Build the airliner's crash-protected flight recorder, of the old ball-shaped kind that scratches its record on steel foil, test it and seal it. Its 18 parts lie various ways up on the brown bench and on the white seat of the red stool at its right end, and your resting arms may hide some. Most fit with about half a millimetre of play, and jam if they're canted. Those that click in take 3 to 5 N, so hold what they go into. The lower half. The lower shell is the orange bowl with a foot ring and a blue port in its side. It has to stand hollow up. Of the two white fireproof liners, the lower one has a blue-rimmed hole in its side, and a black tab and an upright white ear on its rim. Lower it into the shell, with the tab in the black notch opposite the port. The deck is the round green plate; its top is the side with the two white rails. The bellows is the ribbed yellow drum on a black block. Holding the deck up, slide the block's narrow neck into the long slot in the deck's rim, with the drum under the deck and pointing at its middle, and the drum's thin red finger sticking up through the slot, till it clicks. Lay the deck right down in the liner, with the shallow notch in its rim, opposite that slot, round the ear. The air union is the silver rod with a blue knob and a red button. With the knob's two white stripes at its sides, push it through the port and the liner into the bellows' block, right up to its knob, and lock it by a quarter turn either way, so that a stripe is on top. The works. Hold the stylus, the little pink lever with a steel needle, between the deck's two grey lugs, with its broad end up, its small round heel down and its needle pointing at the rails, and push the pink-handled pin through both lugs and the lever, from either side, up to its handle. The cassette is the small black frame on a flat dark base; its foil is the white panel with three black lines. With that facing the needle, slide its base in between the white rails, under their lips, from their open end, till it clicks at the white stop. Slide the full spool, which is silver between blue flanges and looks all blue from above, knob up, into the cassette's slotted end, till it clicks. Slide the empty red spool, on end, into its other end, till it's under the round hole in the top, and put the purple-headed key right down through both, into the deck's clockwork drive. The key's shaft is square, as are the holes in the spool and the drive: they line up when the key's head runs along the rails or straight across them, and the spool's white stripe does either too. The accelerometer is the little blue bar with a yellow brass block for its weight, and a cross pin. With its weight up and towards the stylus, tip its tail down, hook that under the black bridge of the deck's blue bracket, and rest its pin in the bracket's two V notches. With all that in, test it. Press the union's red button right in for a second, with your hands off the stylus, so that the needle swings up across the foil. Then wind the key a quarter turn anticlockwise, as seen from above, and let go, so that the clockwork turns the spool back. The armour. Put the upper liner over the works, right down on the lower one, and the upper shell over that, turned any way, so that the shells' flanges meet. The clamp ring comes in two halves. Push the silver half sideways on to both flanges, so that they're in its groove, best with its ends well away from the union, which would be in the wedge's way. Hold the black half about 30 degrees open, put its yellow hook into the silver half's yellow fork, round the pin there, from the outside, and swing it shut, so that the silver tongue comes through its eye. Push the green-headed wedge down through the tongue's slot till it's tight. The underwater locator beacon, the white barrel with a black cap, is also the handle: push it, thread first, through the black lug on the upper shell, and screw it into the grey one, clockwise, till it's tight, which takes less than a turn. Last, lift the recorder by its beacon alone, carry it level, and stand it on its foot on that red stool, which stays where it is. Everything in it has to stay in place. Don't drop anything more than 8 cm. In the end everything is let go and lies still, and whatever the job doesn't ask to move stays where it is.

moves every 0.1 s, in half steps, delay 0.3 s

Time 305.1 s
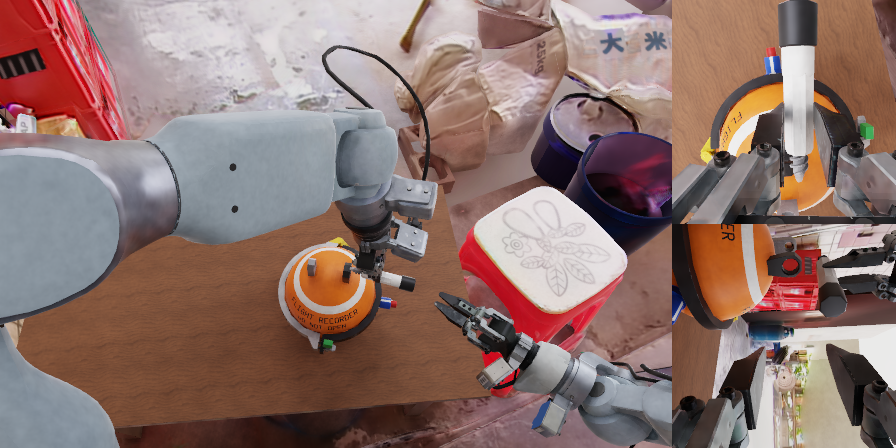C561 R544683318421503562498400503042e647605251 L515675323514599493477497403018e448552279

L508516503
L506518503e486524518
L504516502502498498490e480524518
L506512503
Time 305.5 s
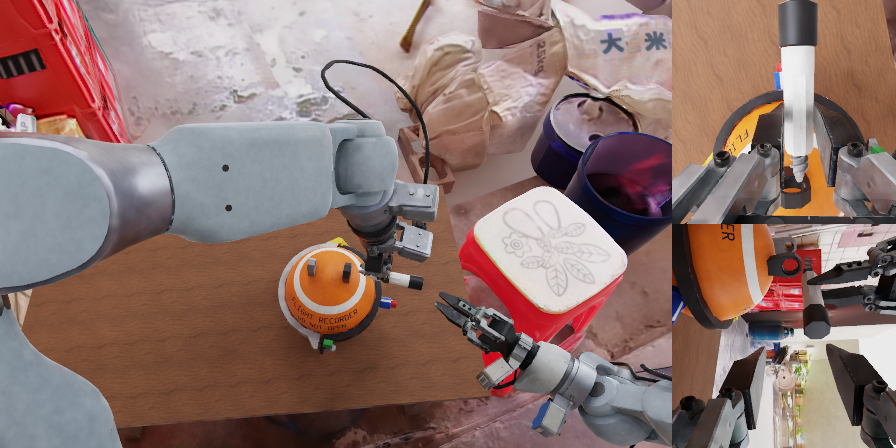C561 R544683318421503562498400503042e647605251 L519679323518598493480497402018e445558283

L504512499
L504514501
L504512501500498500490
L502506502e491510507
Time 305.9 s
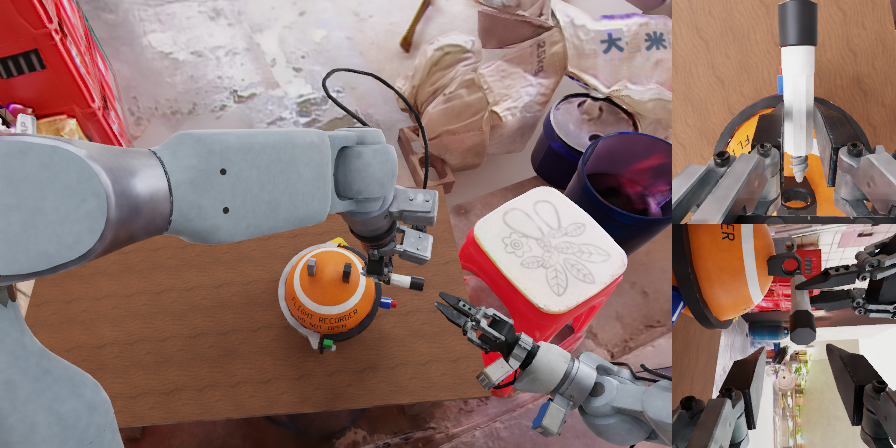C561 R544683318421503562498400503042e647605251 L520682324519598494481498402018e443561286

Le491508505
hold
hold
hold
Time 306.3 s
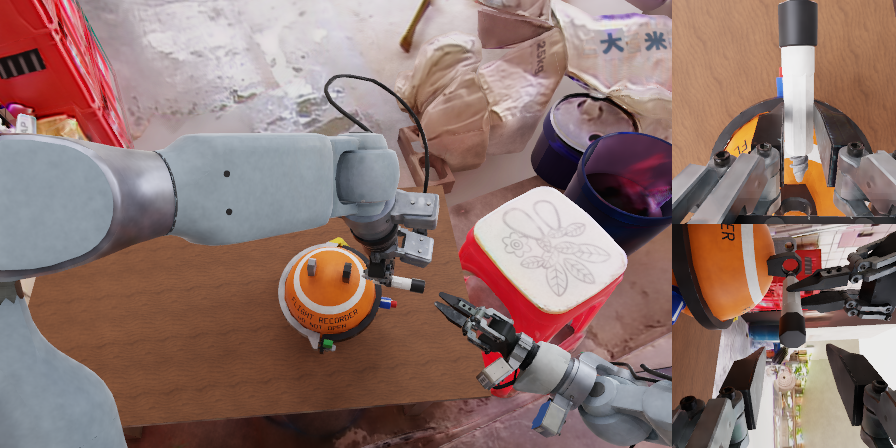C561 R544683318421503562498400503042e647605251 L520683323519598494481498402018e443562287

hold
R484502512500500502493
R471502520500498502493
R475500519500498502495
R480504516
R482502512
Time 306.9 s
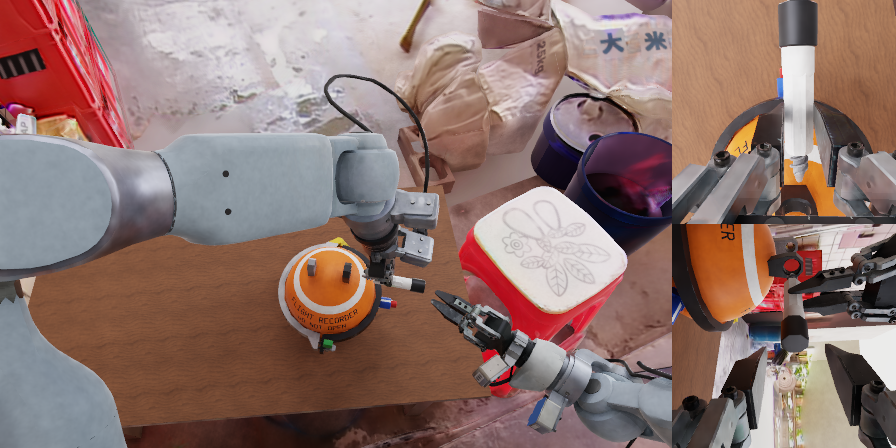C561 R541683320421502561499400502037e647607252 L520683324519598494481498402018e442563287

R483500510
R487500508
R492500503
R494502503
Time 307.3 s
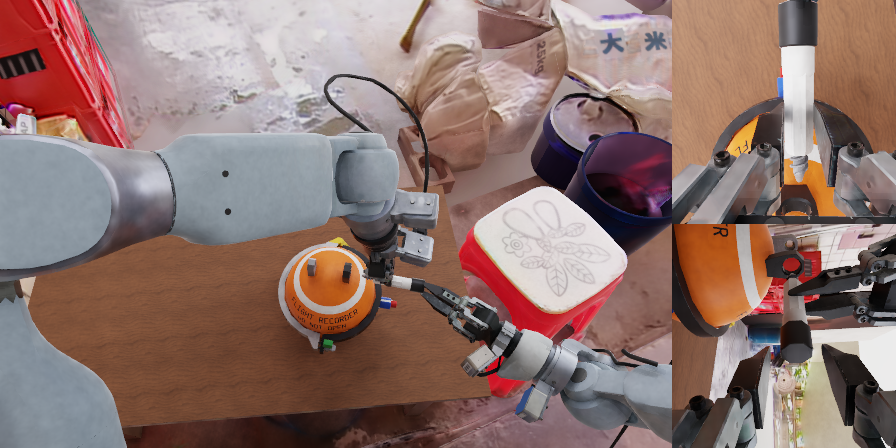C561 R537683323421503561499400503036e645608257 L520683324519598494481498402018e442563287

R491500505
R489500507
R489500507
R492500503e500508502
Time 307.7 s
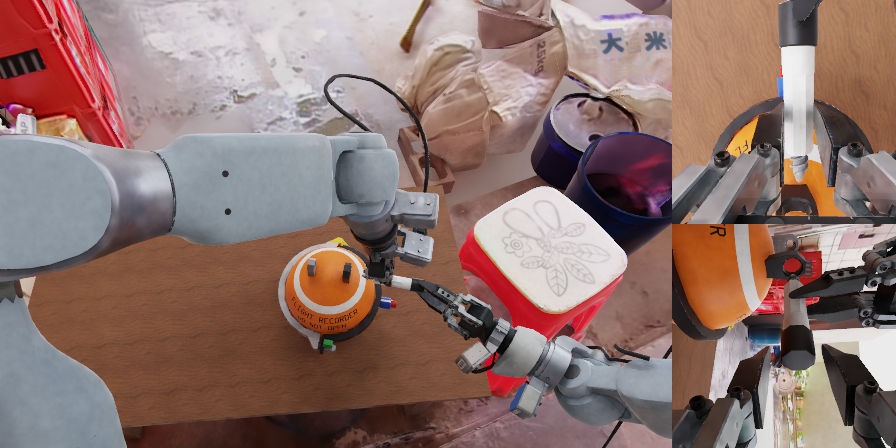C561 R535683324421503561499400503036e644608260 L520683324519598494481498402018e442563287

Re502506496
hold
R504500501500500502464
R504500501500500502464
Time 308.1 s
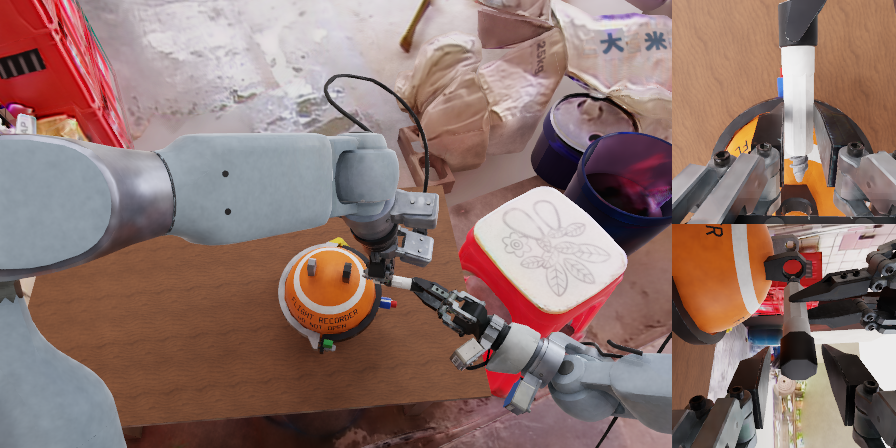C561 R533683325420503560499400503036e643608262 L520683324519598494481498402018e442563287

R502502500498500500477
R502502500498500500479
R502500500500500500479
R502502498500500500479
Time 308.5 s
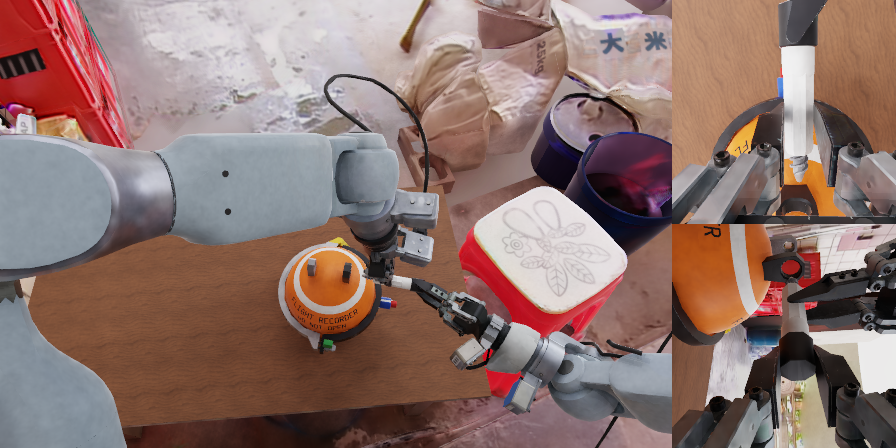C561 R533683325420502560499400503022e643609262 L520683324519598494481498402018e442563287

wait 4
L498500500500500500517
L498500500500500500517
L498500500500500500514
R498496502
R498496502 L494480501
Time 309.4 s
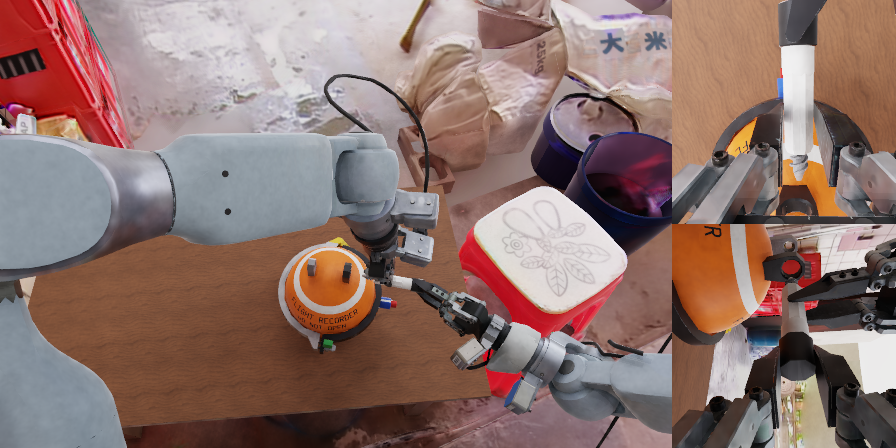C561 R534684325420503560499400503022e643609262 L520683324519598494481498402029e442562287

R498496500 L488458502
L472446511501500496506
L460444513501500494506
L463458509501498496505
